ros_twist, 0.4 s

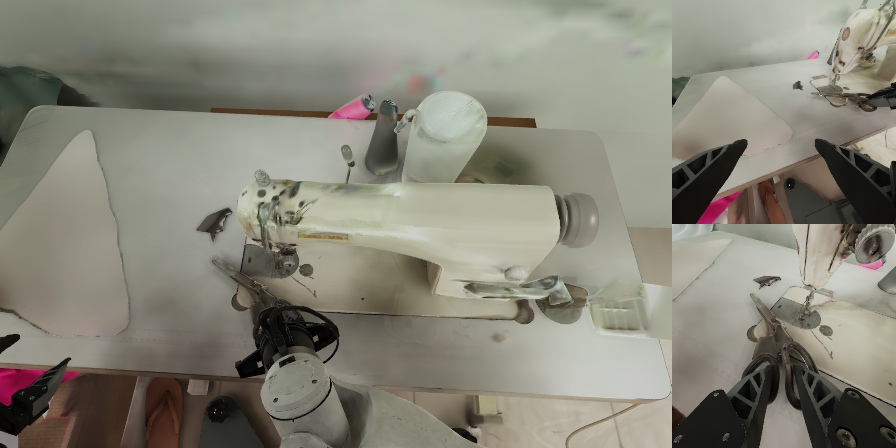R 339 100 27, 65 28 -71, 45 -89 5, 24. L 257 414 119, 76 -29 -58, -36 -93 0, 82. Camera 101 0 777, 50 2 -87, 4 -100 0

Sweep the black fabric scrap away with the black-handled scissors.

right_twist: {linear: {x: -0.005, y: -0.007, z: -0.004}, angular: {x: 0.02, y: -0.01, z: 0.05}}
right_gripper: {position: 0.000}
left_twist: {linear: {x: 0.000, y: 0.000, z: 0.000}, angular: {x: 0.00, y: 0.00, z: 0.00}}
left_gripper: {position: 0.082}
